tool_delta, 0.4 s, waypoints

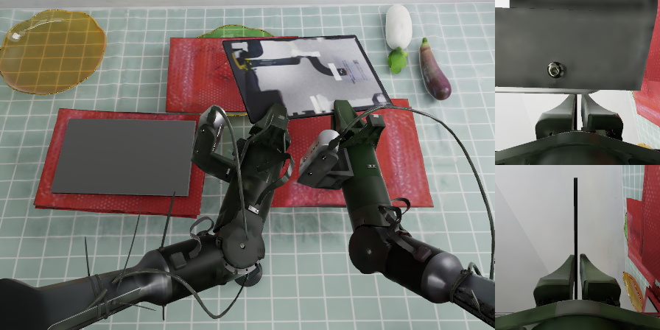R 127 564 373, -14 3 99, -27 96 -7, 6. L 30 535 348, 28 15 95, -26 96 -7, 6. Camera 813, -2 89 45, 100 2 0

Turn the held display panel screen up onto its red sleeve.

R499498500500500500494 L502500499500501500525
